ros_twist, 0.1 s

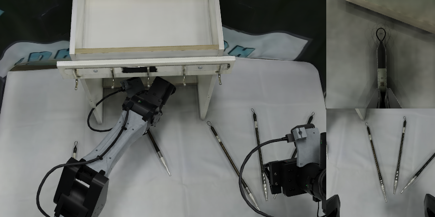R 280 -265 267, 49 20 -85, 20 -97 -11, 85. L 523 76 14, 46 22 -86, 42 -91 -1, 7. Camera 79 3 1058, 39 0 -92, -1 -100 0

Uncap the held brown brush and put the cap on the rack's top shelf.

right_twist: {linear: {x: 0.018, y: 0.054, z: -0.008}, angular: {x: 0.12, y: -0.14, z: 0.11}}
right_gripper: {position: 0.084}
left_twist: {linear: {x: -0.072, y: 0.006, z: 0.037}, angular: {x: -0.01, y: -0.17, z: -0.01}}
left_gripper: {position: 0.000}
